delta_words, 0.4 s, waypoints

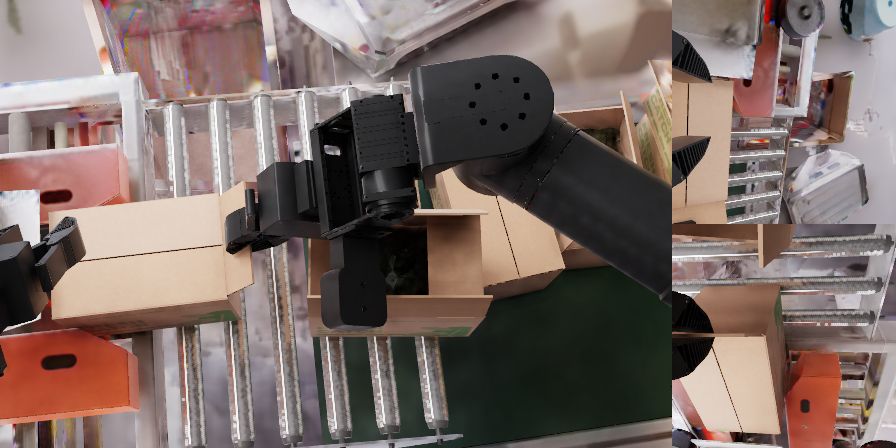R -95 896 237, -57 82 -6, -82 -57 -10, 2. L -267 827 219, 8 82 57, 98 -17 11, 45. Camera 1209, 0 96 27, 100 0 0

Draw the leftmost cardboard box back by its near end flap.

R right 11 away 2 tipaway 0 close 2 L right 0 tipaway 0 close 1
